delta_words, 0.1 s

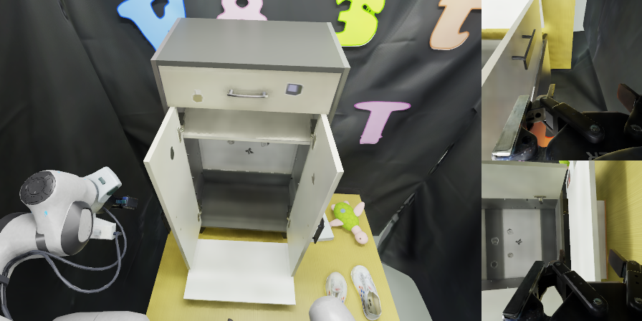R -40 1218 252, 41 12 90, -4 99 -12, 66. L -388 701 480, 3 88 48, -100 0 5, 87. Camera 1354, 0 72 70, 100 0 0

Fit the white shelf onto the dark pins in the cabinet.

R left 3 down 5 away 7 tipaway 5 tipright 1 open 1
